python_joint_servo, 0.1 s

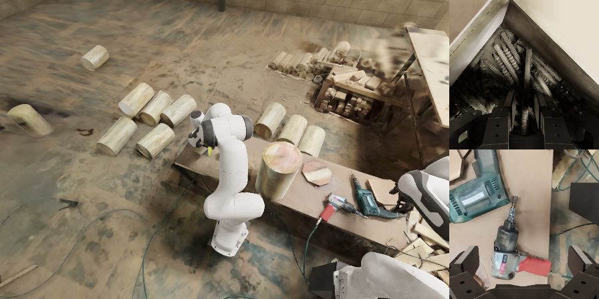R joints 0 -41 0 -154 1 113 44, 325 -320 299, -2 1 -100, -100 -1 2, 85. L joints 26 31 16 -119 -31 149 -20, 445 709 33, 13 -6 -99, 65 -75 13, 20. Camera -280 228 1181, 52 24 -82, 41 -91 -1
right.servo_j([0.000, -0.709, 0.001, -2.694, 0.009, 1.968, 0.769])
right.gripper.move(0.085)
left.servo_j([0.456, 0.545, 0.278, -2.082, -0.537, 2.608, -0.354])
left.gripper.move(0.020)

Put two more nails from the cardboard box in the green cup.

left.gripper.move(0.018)
